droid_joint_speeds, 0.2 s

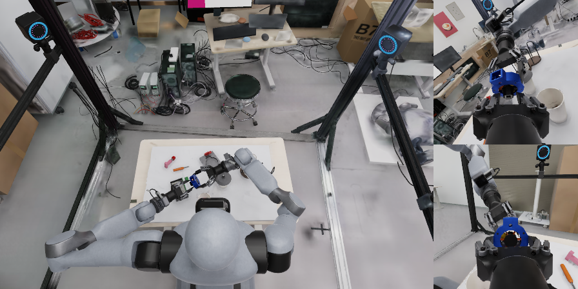R joints -19 67 -22 71 28 0 -81, 410 107 196, -34 90 -28, 93 36 1, 76. L joints 63 -12 14 -120 -19 -8 -6, 404 125 185, 63 -68 -36, -75 -44 -49, 38. Camera -157 -11 1459, 54 0 -84, -1 -100 0

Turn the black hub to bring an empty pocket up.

[0.00, 0.00, 0.00, -0.02, 0.00, 0.00, 0.01, 0.61, 0.05, 0.09, 0.01, 0.01, -0.01, -0.11, -0.06, 0.57]
